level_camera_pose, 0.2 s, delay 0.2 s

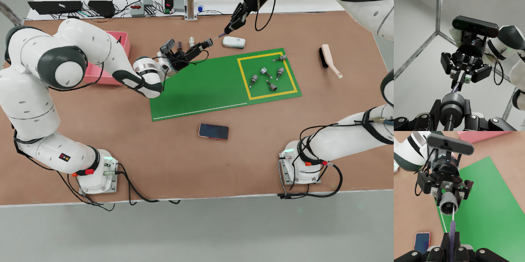R 129 596 618, -54 83 -16, 13 26 96, 10. L 46 654 601, 83 -54 17, -17 -52 -83, 32. Camera 1018, 1 95 31, 100 -1 0
R532649404446583484513526596010 L511664400583446517483448417032

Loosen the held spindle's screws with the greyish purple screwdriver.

R531649404446584489505516599000 L511663400582446518472434430000
